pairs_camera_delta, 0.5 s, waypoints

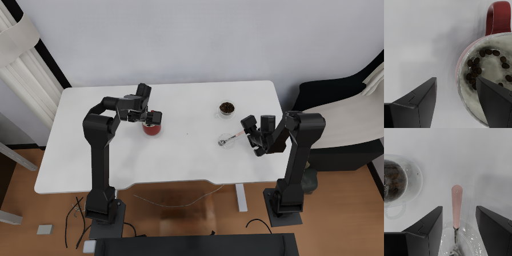R 262 25 1102, -23 -16 96, 45 86 25, 29. L -240 -37 1115, -15 22 97, 98 13 12, 35. Camera 1032, 1 -51 -86

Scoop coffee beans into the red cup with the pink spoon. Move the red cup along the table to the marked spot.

R: position x=-5 y=-7 z=+28 rotation rx=+0.1 ry=-0.1 rz=-0.2 grip=+1 | L: position x=-2 y=+3 z=+19 rotation rx=-0.1 ry=+0.1 rz=+0.3 grip=+2
